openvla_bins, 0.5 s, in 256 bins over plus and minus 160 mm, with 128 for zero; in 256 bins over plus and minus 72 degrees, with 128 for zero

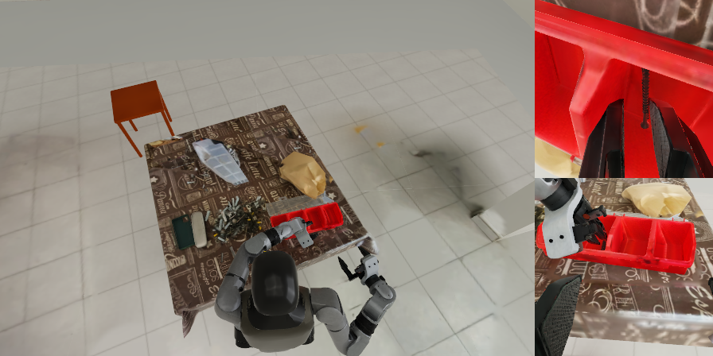R 297 274 970, -42 -58 70, 91 -34 26, 82. L 147 206 1157, 27 14 95, -86 48 17, 14. Camera 1126, 0 -53 -85

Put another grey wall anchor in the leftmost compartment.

128 128 128 128 128 128 255 114 116 94 126 127 131 73
